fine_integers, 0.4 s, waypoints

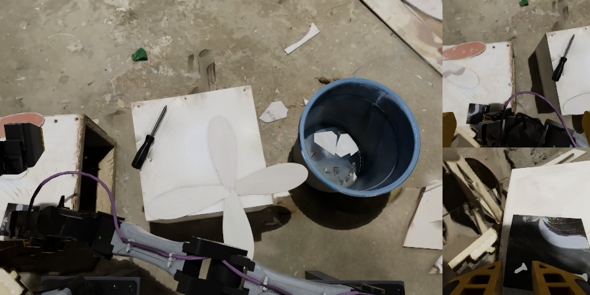R 133 448 329, -8 92 -37, 99 4 -11, 18. L 271 330 671, 46 1 -89, 1 -100 0, 93. Camera 143 1 1174, 22 1 -97, 1 -100 0
13302,44822,32883,-14807,-14375,-8835,1829,27076,33029,67130,-30470,-196,-7357,9300

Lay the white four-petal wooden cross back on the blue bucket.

13537,38429,39695,-17027,-14159,-7341,1812,27059,33019,67137,-30472,-178,-7359,9300
